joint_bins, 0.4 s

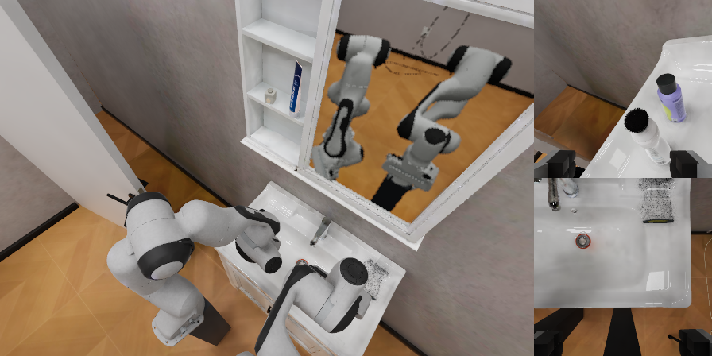R joints 0 -39 -1 -158 0 120 45, 333 -221 308, 2 0 -100, 0 -100 0, 78. L joints 12 1 -34 -155 77 125 -69, 389 186 144, 36 71 -61, 57 -68 -47, 65. Camera 49 -179 1224, 46 38 -81, 63 -77 0

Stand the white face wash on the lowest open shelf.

128 128 128 128 128 128 128 254 119 160 129 122 195 96 26 214
